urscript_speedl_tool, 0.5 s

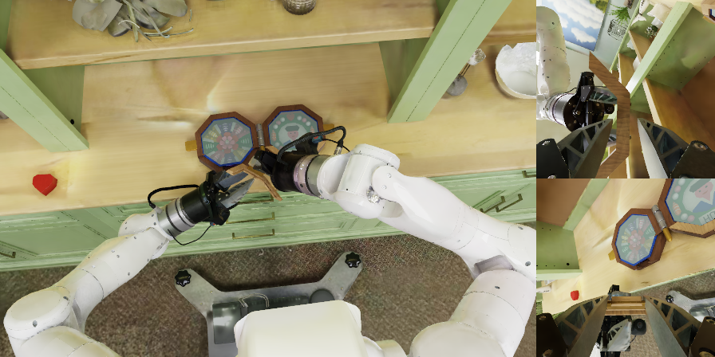R -20 841 325, -58 73 36, 71 67 -21, 40. L -46 863 321, 85 -40 35, -17 43 89, 27. Camera 1233, 0 94 34, 100 0 0

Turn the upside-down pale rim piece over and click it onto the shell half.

speedl(in_tool([0.001, 0.000, 0.000, 0.00, 0.00, 0.00]), a=5) # right
rq_move(255) # right
speedl(in_tool([0.001, -0.003, 0.006, -0.01, 0.01, -0.01]), a=5) # left
rq_move(255) # left
